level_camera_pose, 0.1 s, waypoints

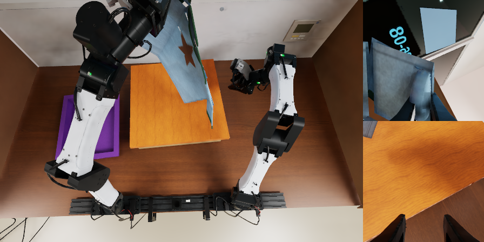R 205 698 491, -65 71 26, 39 1 92, 35. L -32 273 444, 64 -28 71, 6 -91 -41, 13. Camera 918, -1 91 42, 100 1 0
R551675373435571526539501592035 L492568361564472571506409459013

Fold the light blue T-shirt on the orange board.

R551675373435571527539502592035 L492569362564472571505409459000
